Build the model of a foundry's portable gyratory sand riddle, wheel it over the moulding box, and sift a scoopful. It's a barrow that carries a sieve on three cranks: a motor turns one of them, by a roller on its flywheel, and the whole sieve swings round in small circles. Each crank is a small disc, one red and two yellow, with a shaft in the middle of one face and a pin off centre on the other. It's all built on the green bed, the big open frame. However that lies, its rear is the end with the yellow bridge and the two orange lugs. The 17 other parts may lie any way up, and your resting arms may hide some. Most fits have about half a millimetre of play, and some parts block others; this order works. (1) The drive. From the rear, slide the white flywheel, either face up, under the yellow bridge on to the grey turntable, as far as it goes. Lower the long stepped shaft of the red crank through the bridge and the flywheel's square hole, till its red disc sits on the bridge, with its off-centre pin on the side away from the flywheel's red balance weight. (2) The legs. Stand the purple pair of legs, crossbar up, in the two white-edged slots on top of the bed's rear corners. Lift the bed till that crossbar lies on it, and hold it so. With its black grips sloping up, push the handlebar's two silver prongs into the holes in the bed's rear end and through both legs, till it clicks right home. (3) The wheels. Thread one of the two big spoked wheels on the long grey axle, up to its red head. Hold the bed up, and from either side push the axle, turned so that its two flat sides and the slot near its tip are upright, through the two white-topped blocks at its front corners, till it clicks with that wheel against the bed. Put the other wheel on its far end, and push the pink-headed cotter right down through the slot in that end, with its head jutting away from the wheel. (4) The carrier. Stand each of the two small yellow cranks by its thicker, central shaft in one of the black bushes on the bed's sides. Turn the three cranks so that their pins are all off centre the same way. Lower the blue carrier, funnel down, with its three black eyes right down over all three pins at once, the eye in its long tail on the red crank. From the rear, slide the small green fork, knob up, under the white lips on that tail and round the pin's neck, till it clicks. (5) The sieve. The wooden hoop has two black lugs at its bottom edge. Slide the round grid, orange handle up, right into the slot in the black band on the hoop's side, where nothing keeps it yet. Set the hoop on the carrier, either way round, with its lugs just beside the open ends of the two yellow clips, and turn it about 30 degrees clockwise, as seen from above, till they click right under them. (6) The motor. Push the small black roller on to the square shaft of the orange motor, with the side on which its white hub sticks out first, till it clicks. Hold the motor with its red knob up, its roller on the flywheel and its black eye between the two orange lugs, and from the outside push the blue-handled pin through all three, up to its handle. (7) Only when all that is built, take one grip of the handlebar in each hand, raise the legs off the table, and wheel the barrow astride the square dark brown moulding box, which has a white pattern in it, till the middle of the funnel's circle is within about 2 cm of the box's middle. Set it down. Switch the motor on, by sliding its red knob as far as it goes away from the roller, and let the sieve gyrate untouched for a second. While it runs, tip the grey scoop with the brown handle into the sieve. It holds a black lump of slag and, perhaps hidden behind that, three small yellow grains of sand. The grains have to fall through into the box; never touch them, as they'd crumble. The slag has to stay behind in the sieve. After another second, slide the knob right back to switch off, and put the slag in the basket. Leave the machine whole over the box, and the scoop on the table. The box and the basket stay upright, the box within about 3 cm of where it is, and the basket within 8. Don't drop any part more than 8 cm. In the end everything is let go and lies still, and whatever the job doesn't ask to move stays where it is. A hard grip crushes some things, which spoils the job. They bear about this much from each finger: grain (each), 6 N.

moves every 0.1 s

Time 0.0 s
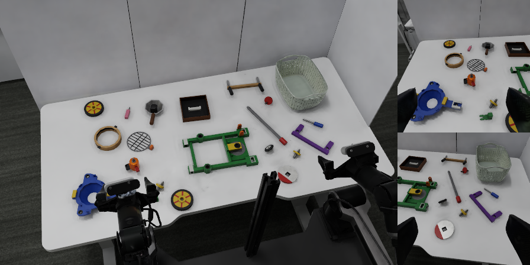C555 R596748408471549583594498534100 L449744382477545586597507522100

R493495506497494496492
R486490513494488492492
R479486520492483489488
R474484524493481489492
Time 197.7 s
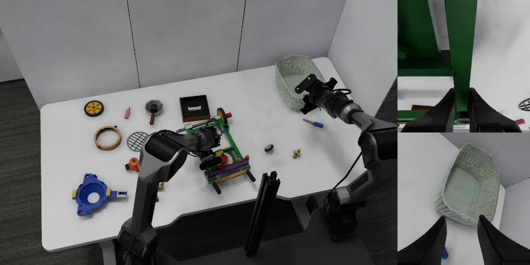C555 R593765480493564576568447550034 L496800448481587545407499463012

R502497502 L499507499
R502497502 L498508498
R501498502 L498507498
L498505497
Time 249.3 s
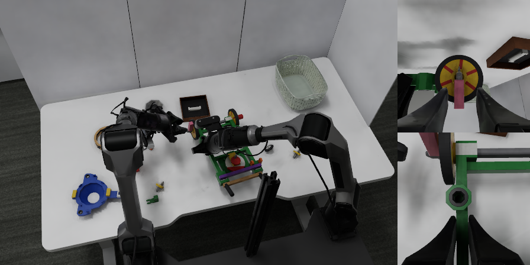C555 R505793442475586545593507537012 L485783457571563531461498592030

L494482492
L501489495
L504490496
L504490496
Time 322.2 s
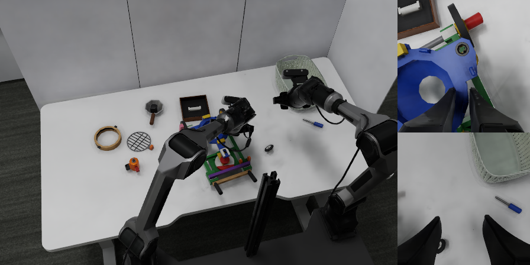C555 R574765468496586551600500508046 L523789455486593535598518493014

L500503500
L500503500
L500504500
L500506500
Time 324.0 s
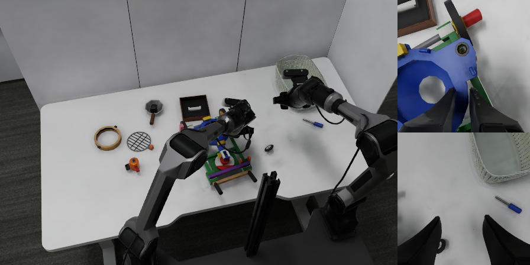C555 R574765468496586551600500508046 L523791455486593535598518492014

L497502501499499500490
L498502502498499499490
L498503502497499499490
L500503501497500499490
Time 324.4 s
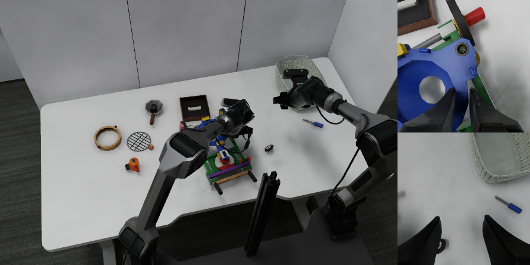C555 R574765468496586551600500508046 L522793456486593534598518493014

L500502500496500498490
L501501500496500498490
L501501500496500498490
L501502499497500498490
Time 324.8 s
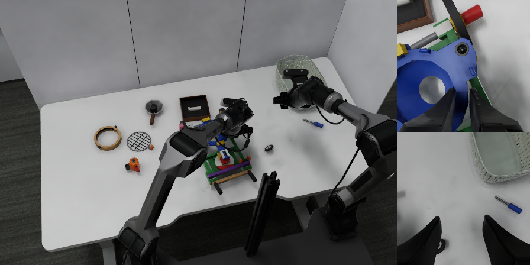C555 R574765468496586551600500508046 L523793456488594531599515492014

hold
hold
hold
hold
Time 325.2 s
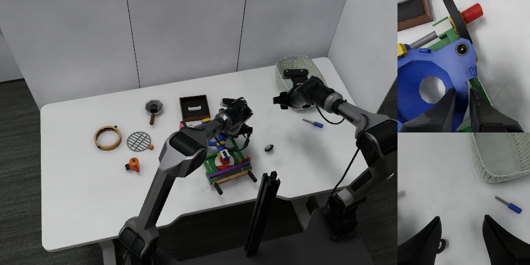C555 R574765468496586551600500508046 L523794456489595530599514492014

hold
hold
hold
hold
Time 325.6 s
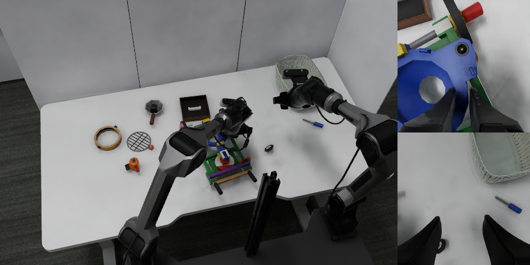C555 R574765468496586551600500508046 L523794456489595530599514492014

hold
hold
hold
hold
L500502501
L500505501
L500504501
L500503500
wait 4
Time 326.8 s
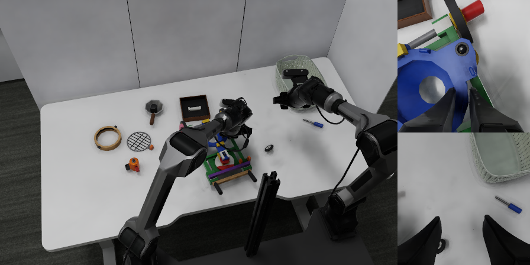C555 R574765468496586551600500508046 L522795455488595529599515492014

L499501500500500500520
L500501500500500500520
L500501500500500500515
hold
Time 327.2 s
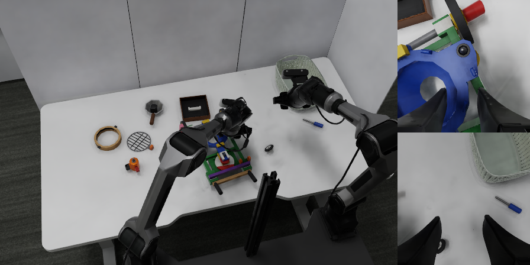C555 R574765468496586551600500508046 L522795456488595529599515492033

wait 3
L501495498
L502489496
L503477492
L505465488
L505470490
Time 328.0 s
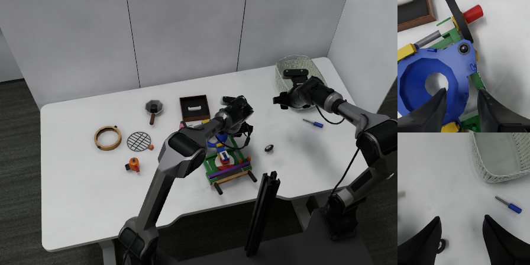C555 R574765468496586551600500508046 L523789454488595530599515492033

L504481494
L503492496
L502496497
L502496497
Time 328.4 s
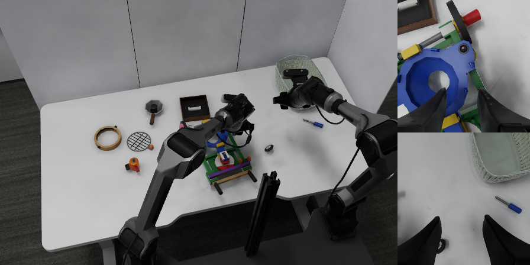C555 R574765468496586551600500508046 L523787454488595530599515492033

L502496497
L502496497
L502497498
L502497499
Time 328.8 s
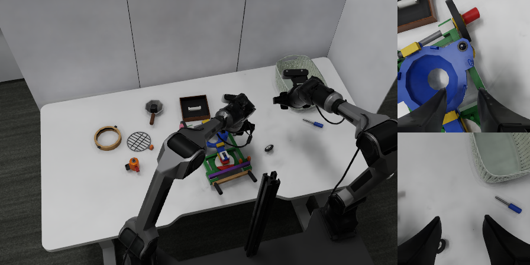C555 R574765468496586551600500508046 L523786453489595530599514492033

hold
hold
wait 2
L488500490500498500500
L477500480499496499500
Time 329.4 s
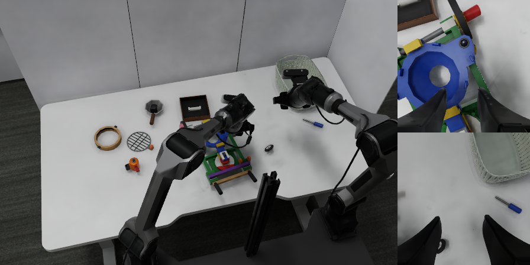C555 R574765468496586551600500508046 L522785450488595529599515492033

L470501474499494498500
L478502484500495498500
L477503484501495497500
L473503480501494497500
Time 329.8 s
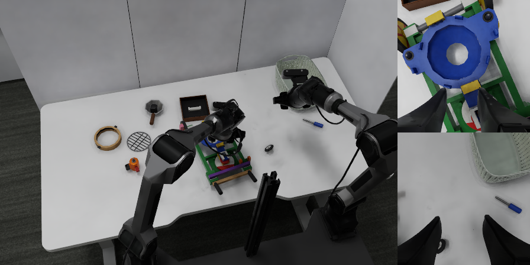C555 R574765468496586551600500508046 L515784443488596527599514496033

L468503475501493497500
L477503484501495498500
L476502484501495498500
L473502481501495498500
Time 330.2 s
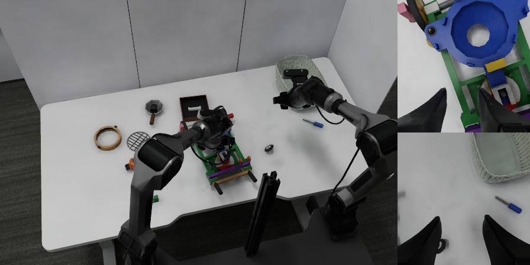C555 R574765468496586551600500508046 L505784434489596526599511502033

L468503476500494498500
L476503484500495499500
L476503483501495498505
L473503480501495498505
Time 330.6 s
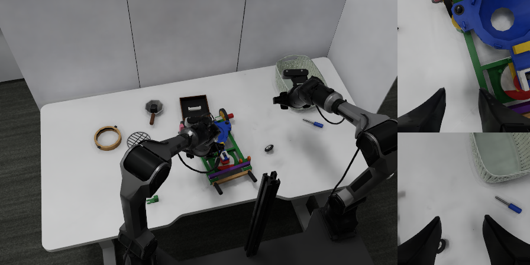C555 R574765468496586551600500508046 L497783427489596525599509508036

L468503475500494498500
L476503482500495498500
L476504482500495498500
L474504478500495497500
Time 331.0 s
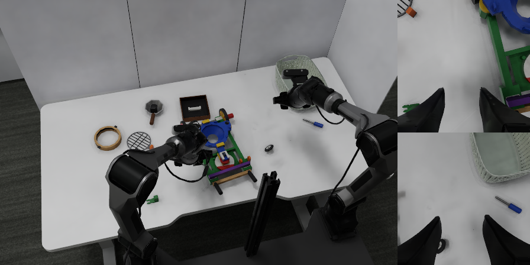C555 R574765468496586551600500508046 L488783420489596525599508512037

L469504473500494497500
L477504481500495498500
L477503481499495498500
L474503478499495498500
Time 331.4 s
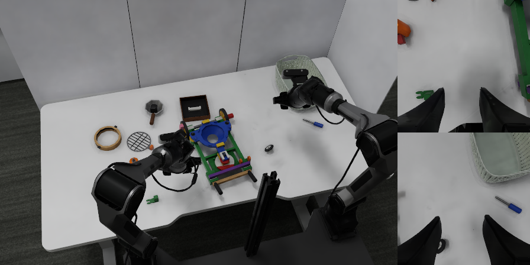C555 R574765468496586551600500508046 L479782412490596525598505518037

L469504472499494498500
L478504480499496498500
L478508480499496498500
L476510479499496498500
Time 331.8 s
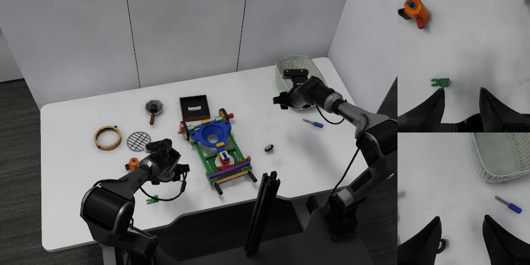C555 R574765468496586551600500508046 L472782405491597524597503523037

L475512477499496499500
L482510484
L490514491
L496517496
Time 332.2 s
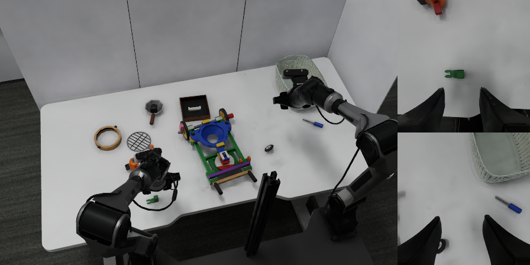C555 R574765468496586551600500508046 L465786399491597523596502526037

L498518498
L498517499500499499500
L497516499
L497515499
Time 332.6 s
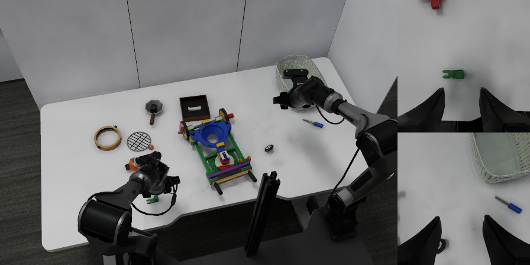C555 R574765468496586551600500508046 L465789399493597523596501526037

L497514499
L497514499
L496514499
L496511499
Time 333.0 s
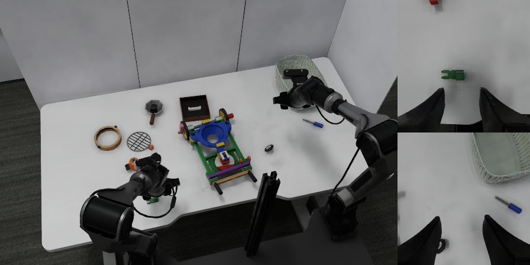C555 R574765468496586551600500508046 L465793398493597523596500527037

L497507499
L497505499
L497505499
L497505499
L498505499
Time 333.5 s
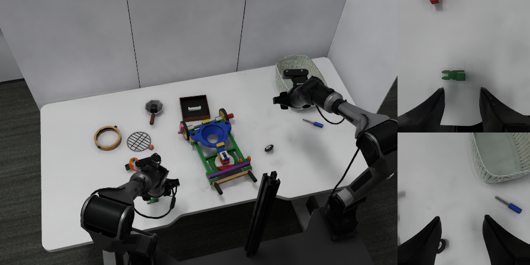C555 R574765468496586551600500508046 L465793398493597523596501527037

L498504499
L499503500
hold
hold
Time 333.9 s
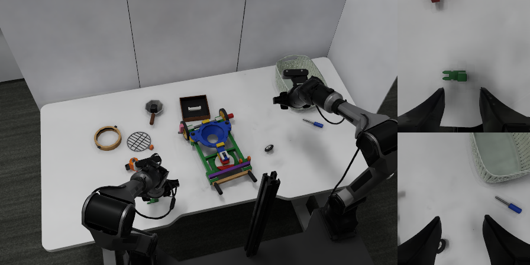C555 R574765468496586551600500508046 L464794398492597523596501527037

hold
hold
L499511503
L497522506501500499500
L498526508
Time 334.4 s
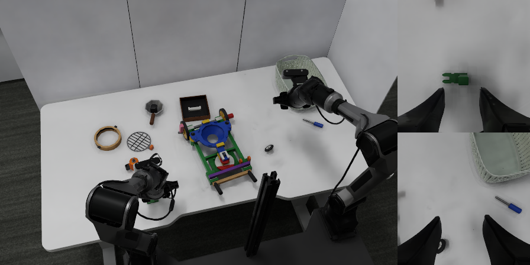C555 R574765468496586551600500508046 L464799399492597522596501527037

L499525509
L500519508
L500515506
L500510504
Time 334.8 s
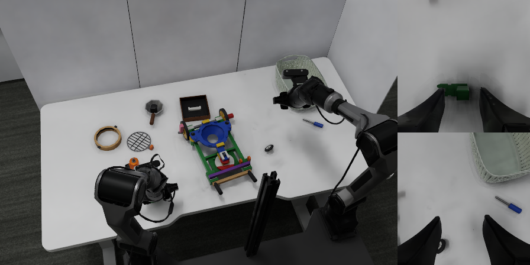C555 R574765468496586551600500508046 L463805401493597523596500527037

L500508503
L500504502
hold
hold
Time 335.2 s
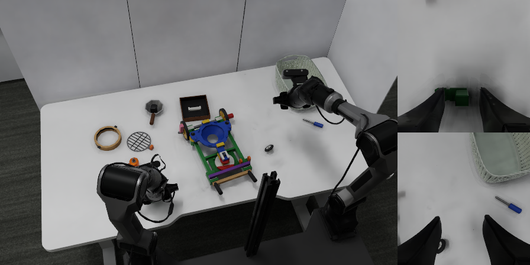C555 R574765468496586551600500508046 L463807402493597524596500527037

hold
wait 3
L500500500500500500495
L500500500500500500495
hold
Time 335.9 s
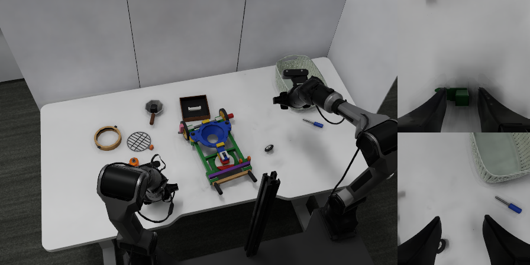C555 R574765468496586551600500508046 L463807402493597524596500527034

hold
hold
hold
L500500500500500500466
L500500500500500500466
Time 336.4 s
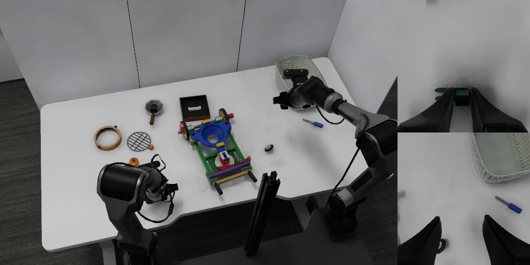C555 R574765468496586551600500508046 L463807402493597524596500527016

L500500500500500500482
L500500500500500500488
L500500500500500500488
L500500500500500500488
L500491500
L500482500
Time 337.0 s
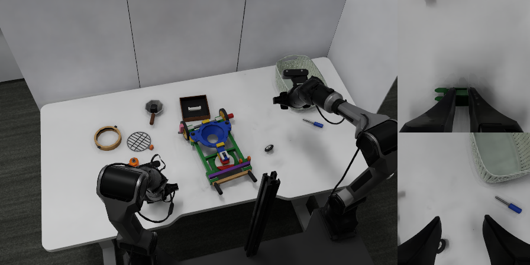C555 R574765468496586551600500508046 L463806402494597524596500527013

L499475500
L499472500
L500481500
L501489500
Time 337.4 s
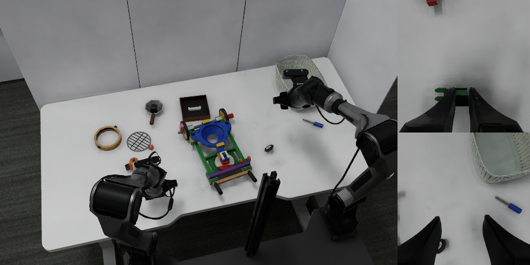C555 R574765468496586551600500508046 L463800401493597523596501526013

L501495500
L502495503
L502495503
L502495503
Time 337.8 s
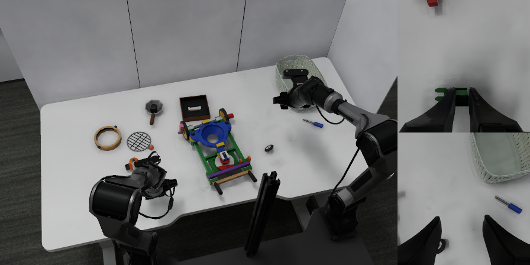C555 R574765468496586551600500508046 L463799402493597524596500527013

L501497502
hold
hold
hold
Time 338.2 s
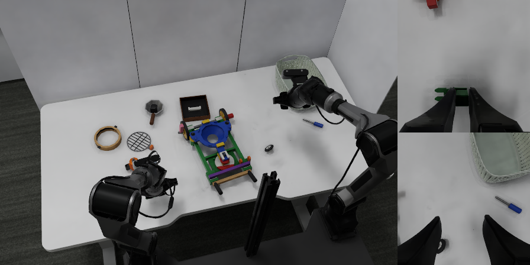C555 R574765468496586551600500508046 L463798402493597524596500527013

R486504501498497499500 L500486500
R471508503496495499500 L501472500
R463511503494493498500 L501465499
R460514502493493498494 L504472499499503500490
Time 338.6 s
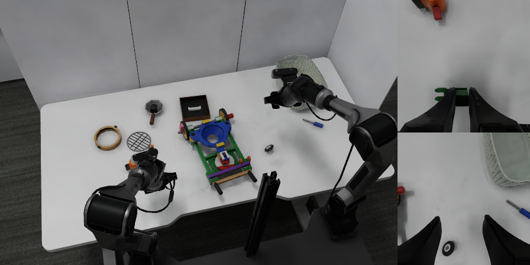C555 R566768470494587548599499514045 L463790403493597525596500528013

R460514501492494498494 L508479499499506501490
R461514501492494498500 L510484501499507500490
R461513500492493498500 L515487503500510500490
R460514500492493498500 L520490505500513500490
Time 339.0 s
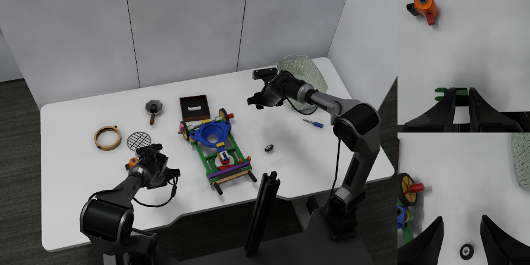C555 R552772472492591541598499521041 L467784403495597525598500519013

R461513500493493498500 L522493505500515500490
R461514499493493497495 L523496506500516500490
R460513499492493497495 L524500506500516501490
R461513499492493497500 L524502506500516501490
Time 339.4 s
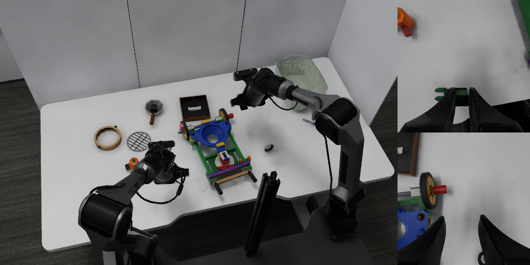C555 R538777474492594534596498529036 L474782405499597525600500502013

R461513499492492498500 L525502507500516500490
R461513499492492498500 L526502509501517500490
R462513498493492498500 L527502509501517499490
R475508496495495498500 L531501510501519499490
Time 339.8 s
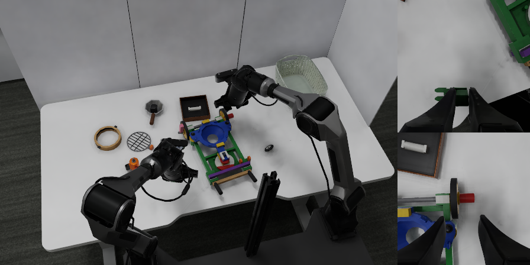C555 R525782476490596526593499536036 L482782407503597525599501484013

R489504495496497498500 L535501512502522499490
R497500495 L538502513502524499490
R500499496 L539502513502524499490
R501499496 L539502512502524499490
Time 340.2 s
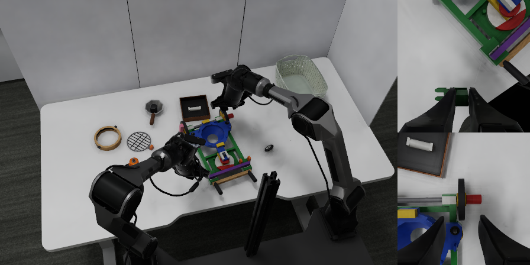C555 R524782475491596525593499538036 L493782410510597523591500459013

R501500495 L539502512502524499490
R500500496 L539502512502525499490
R500500497 L539502511502525499490
R500499498 L539501511502525499490
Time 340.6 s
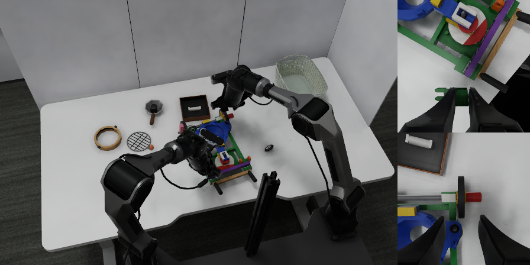C555 R524783475492597524593499538036 L505783414517597520576500435013

L539501511502524499490
L539502511501524499490
L537503509501523500490
L525504505500517500490
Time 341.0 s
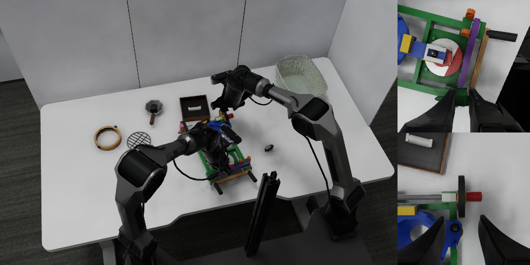C555 R524783474492597523592499538036 L517783418523596517557501418013

L521506503500515501490
L519507503500513501490
L520508502499513501490
L515506501499510500490
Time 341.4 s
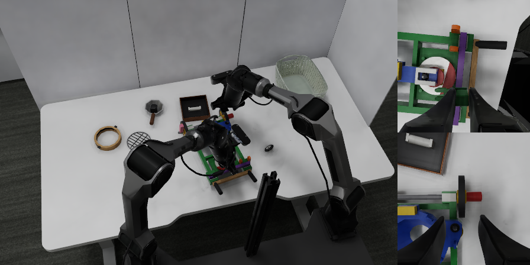C555 R524783474492597523592499538036 L523784420525596513544501410013

L509509500499506500490
L506511499500503500490
L505512499500502500490
L505512500
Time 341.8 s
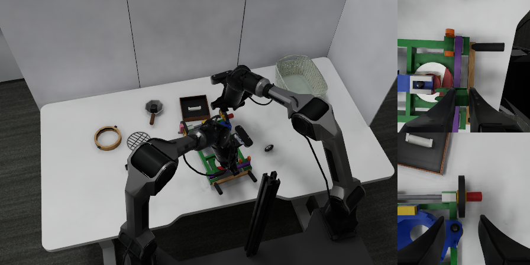C555 R524783474492597523592499538036 L525786420525596512541501409013

L504513500500502500490
L504514500
L503512499
L503509499
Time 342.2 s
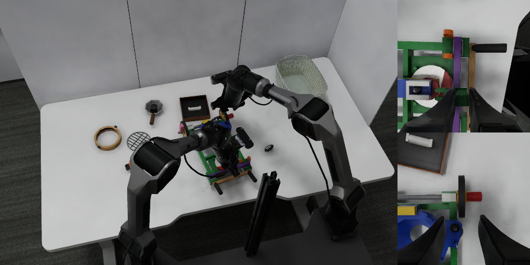C555 R524783474492597523592499538036 L525788420525596511539500408013

L502507499
L502506498
L502505498
L501505498
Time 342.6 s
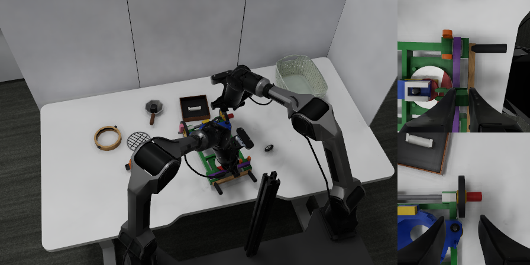C555 R524783474492597524592499538036 L526789420525596511539501408013

L501505499
L501503499
hold
hold
